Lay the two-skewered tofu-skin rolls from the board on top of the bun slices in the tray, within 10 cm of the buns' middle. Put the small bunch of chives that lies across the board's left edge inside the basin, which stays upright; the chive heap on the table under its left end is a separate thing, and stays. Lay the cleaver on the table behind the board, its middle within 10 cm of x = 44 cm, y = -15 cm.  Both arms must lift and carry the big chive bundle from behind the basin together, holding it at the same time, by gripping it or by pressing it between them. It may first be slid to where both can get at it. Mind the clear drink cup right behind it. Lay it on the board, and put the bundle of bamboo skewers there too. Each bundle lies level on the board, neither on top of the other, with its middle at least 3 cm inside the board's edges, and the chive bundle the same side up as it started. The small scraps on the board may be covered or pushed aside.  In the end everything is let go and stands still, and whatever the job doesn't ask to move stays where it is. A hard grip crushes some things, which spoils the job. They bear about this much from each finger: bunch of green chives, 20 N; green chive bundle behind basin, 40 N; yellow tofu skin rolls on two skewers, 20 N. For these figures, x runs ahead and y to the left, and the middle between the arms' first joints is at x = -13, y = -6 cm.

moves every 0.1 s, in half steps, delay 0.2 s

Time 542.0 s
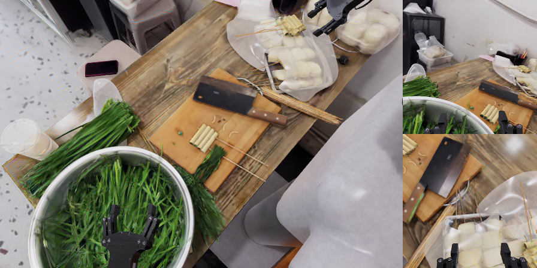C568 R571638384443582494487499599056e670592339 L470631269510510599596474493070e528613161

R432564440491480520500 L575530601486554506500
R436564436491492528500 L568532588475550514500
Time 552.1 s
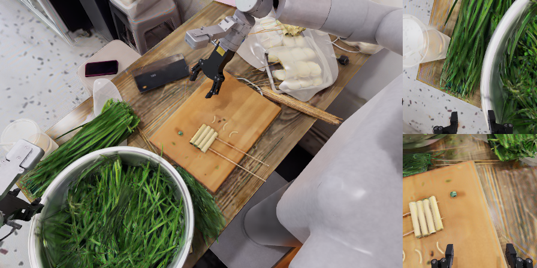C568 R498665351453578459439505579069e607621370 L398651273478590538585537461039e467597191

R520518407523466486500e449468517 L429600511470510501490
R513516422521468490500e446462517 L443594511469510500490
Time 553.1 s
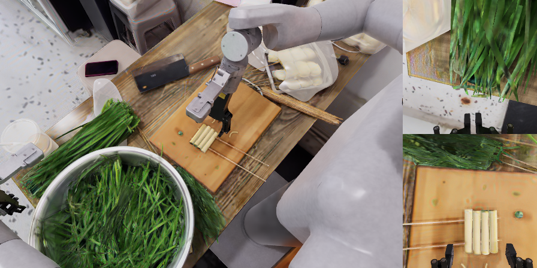C568 R504670325475590465418500557069e594615373 L375676275475595515577530444004e458604224

hold
hold
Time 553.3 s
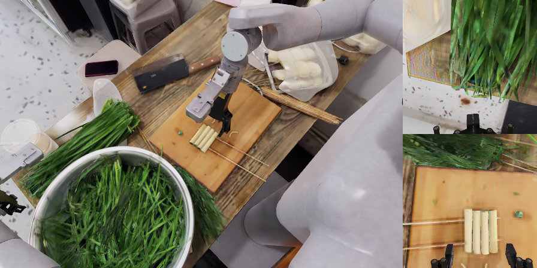C568 R504670325475590465418500557069e594615373 L375677275475596516577529444000e458604224

hold
R492516494503500497500 L500500500500500500505
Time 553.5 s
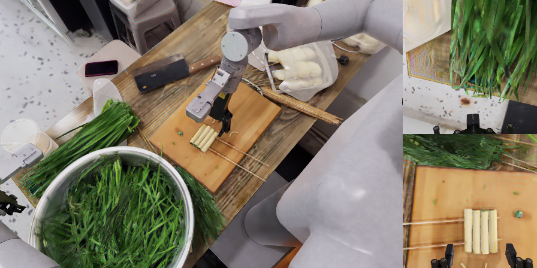C568 R504671325475591465418500558069e594615373 L375677275475596516577529444000e458604224

R482534487507500496500
R480550480506500494500
R482558482504500496500
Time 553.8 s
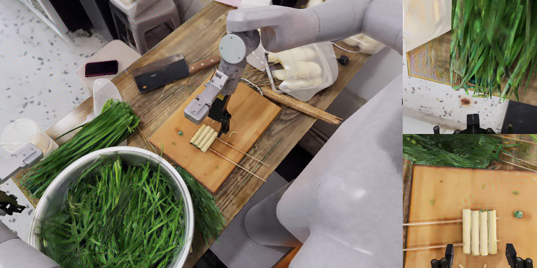C568 R503673324476591467418499558069e592616372 L375676275475596516577529444000e458604224

R492552489500500497494
R501538490499500499494
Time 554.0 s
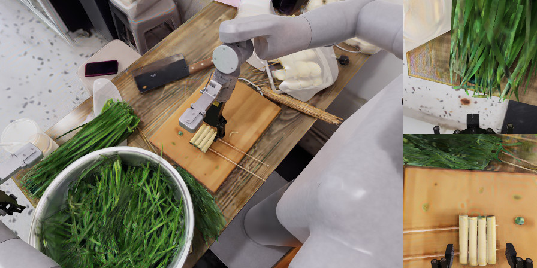C568 R500678323477592470419499558069e589617370 L375676275475596516577529444000e458604224

R503520497499500499488e499496501
R504508496499500499488e497490506
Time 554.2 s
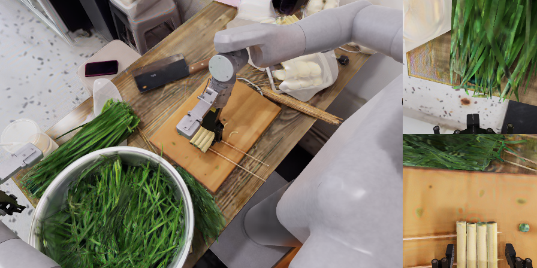C568 R500682322477593470418499558066e588619369 L375676275475596516577529444000e458604224

R501502504501500499488
R501502504500500500488
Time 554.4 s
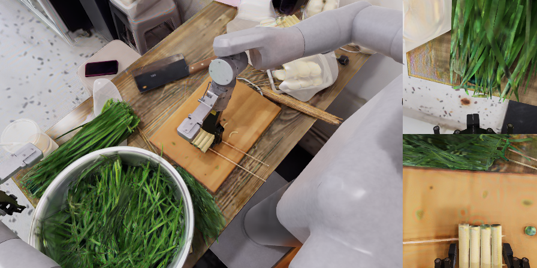C568 R500684321478593469418500558056e588619369 L375676275475596516577529444000e458604224

R501502501500500500488
R501502501500500500488
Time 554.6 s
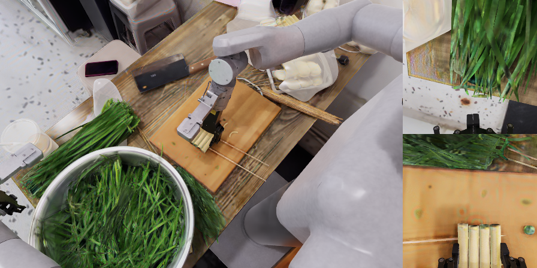C568 R500684322478593470418500558051e587618369 L375676275475596516577529444000e458604224

R500502500500500500494
R500502500500500500494
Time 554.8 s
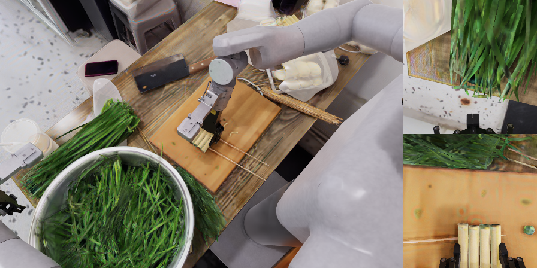C568 R500684322478593470418499558049e587618369 L375676275475596516577529444000e458604224

R501480501500500500494
R503458503500500500504
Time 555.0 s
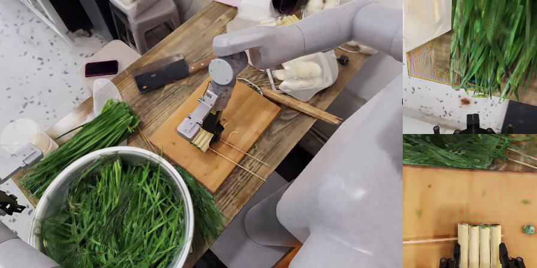C568 R500684322478593470418499558049e587618369 L375676275475596516577529444000e458604224

R501444507
R501442510
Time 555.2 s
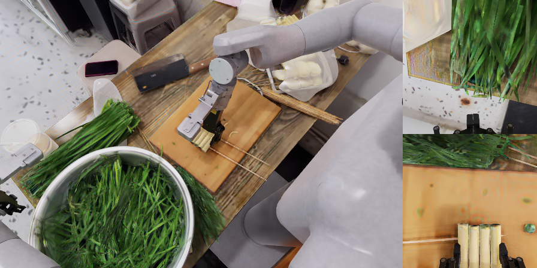C568 R501682322479593470418500558049e588617370 L375676275475596516577529444000e458604224

R500464506
R497484503
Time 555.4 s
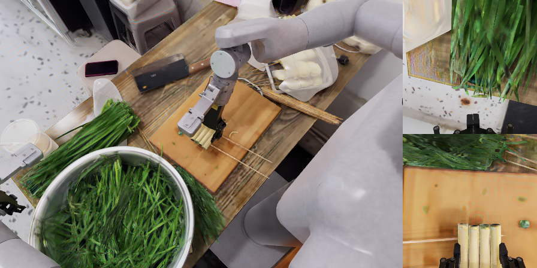C568 R501677322479593469418500558049e588615371 L375676275475596516577529444000e458604224

R497496500
hold
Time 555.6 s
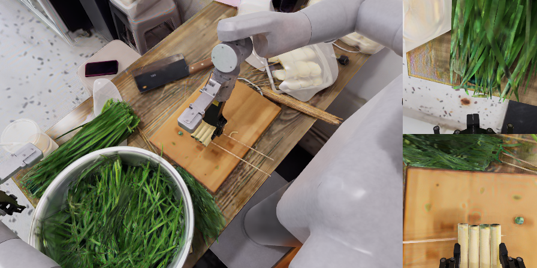C568 R501674323478593470418500558049e588614372 L375676275475596516577529444000e458604224

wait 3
R508490511
R518482524503498500500
R537470551507496501500
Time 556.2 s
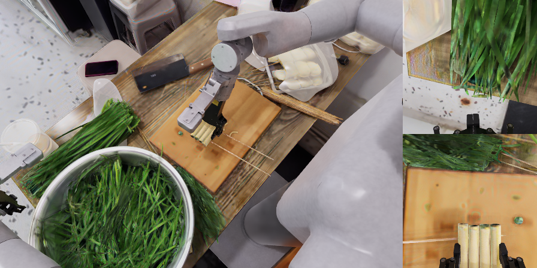C568 R502673323478593469418500557049e589613373 L375676275475596516577529444000e458604224

R549460567508494500500
R565456591510498501500e578432538
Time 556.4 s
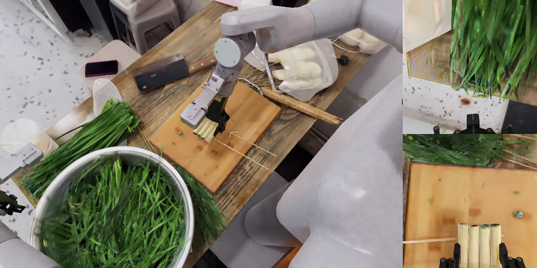C568 R504671326479593470417499557049e591611374 L375676275475596516577529444000e458604224

R572452603508500503500e596426531
R582464616508506503500
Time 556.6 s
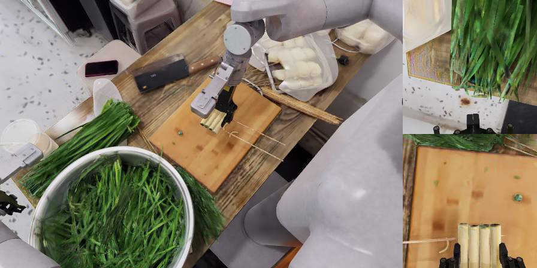C568 R511666334479594471416498554049e599604378 L375676275475596516577529444000e458604224

R585476616506510503500
R589490615501512501500
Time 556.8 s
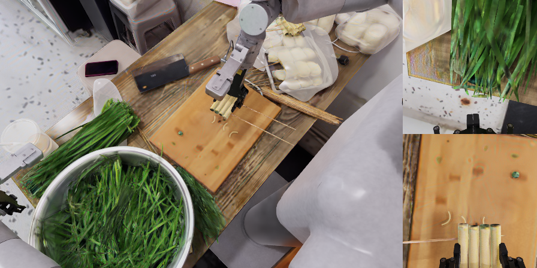C568 R517663342478594474416496554049e607600380 L375676275475596516577529444000e458604224

R590500613500514500500
R592506615500514500500
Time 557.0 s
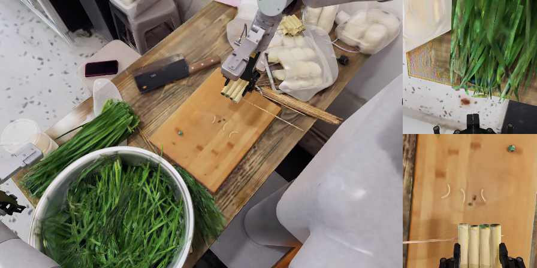C568 R525660353476594475417494556049e618595380 L375676275475596516577529444000e458604224

R593506613500516500500
R593506613500516500500
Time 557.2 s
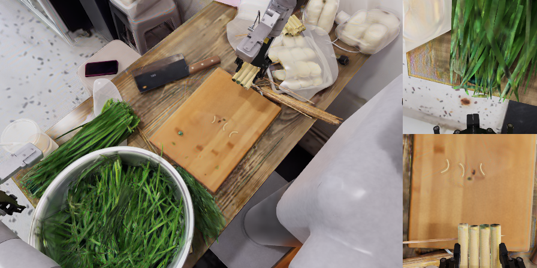C568 R535660367474593476420493559049e630591377 L375676275475596516577529444000e458604224

R592506612499516501500
R586514606499514501500
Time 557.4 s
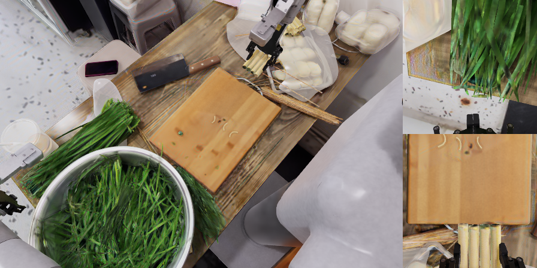C568 R542660375473593477422493562049e636589375 L375676275475596516577529444000e458604224

R580520598500510500500
R565532574497506497500
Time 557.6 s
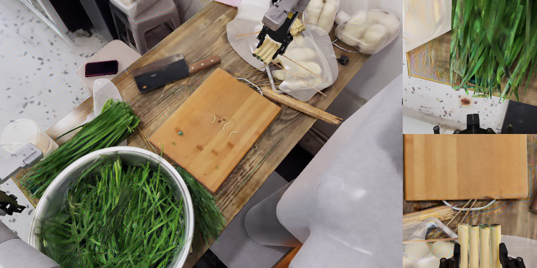C568 R550661386470593477425492565049e641586373 L375676275475596516577529444000e458604224

R552542555496504496500
R538554538494500494500
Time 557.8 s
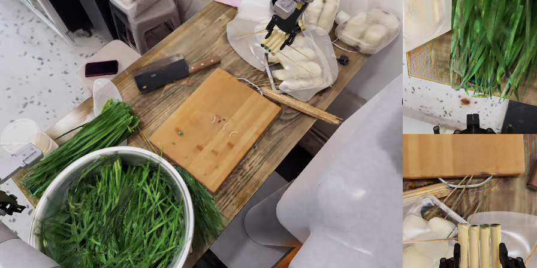C568 R558663397469593478427492568049e644585372 L375676275475596516577529444000e458604224

R530562530493496493500
R524564521493496493500
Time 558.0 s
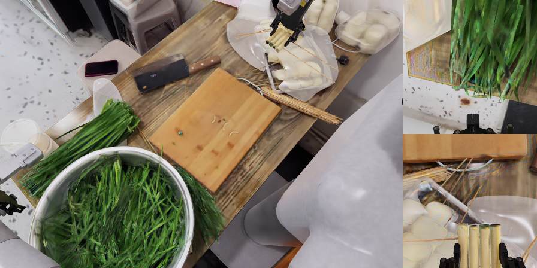C568 R561666400470593477427493568049e643586372 L375676275475596516577529444000e458604224

R520560517493496493500
R513546507497498494500
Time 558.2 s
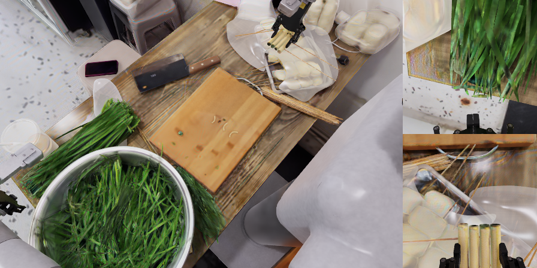C568 R564672403472593474425496567049e641588373 L375676275475596516577529444000e458604224

R504534501
R503520497
